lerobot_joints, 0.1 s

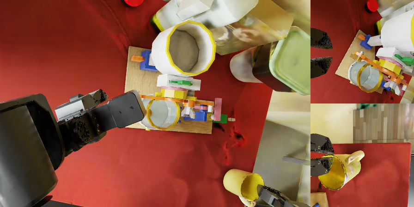R joints 6 -63 -5 -118 51 -67 65, 339 -329 90, 28 10 -96, -5 100 9, 6. L joints -32 61 -25 -128 74 75 2, 424 175 152, 37 -43 -82, -76 -65 0, 15. Camera 366 336 868, 12 -35 -93, 28 -89 37
{"right_j1.pos": 5.5, "right_j2.pos": -62.8, "right_j3.pos": -5.4, "right_j4.pos": -118.0, "right_j5.pos": 51.4, "right_j6.pos": -67.3, "right_j7.pos": 64.8, "right_grip.pos": 6, "left_j1.pos": -32.0, "left_j2.pos": 60.8, "left_j3.pos": -25.2, "left_j4.pos": -128.1, "left_j5.pos": 74.4, "left_j6.pos": 75.4, "left_j7.pos": 2.1, "left_grip.pos": 16}

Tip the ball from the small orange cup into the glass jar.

{"right_j1.pos": 5.4, "right_j2.pos": -62.9, "right_j3.pos": -5.2, "right_j4.pos": -117.9, "right_j5.pos": 51.2, "right_j6.pos": -67.3, "right_j7.pos": 64.8, "right_grip.pos": 0, "left_j1.pos": -32.0, "left_j2.pos": 60.8, "left_j3.pos": -25.2, "left_j4.pos": -128.1, "left_j5.pos": 74.4, "left_j6.pos": 75.4, "left_j7.pos": 2.1, "left_grip.pos": 17}
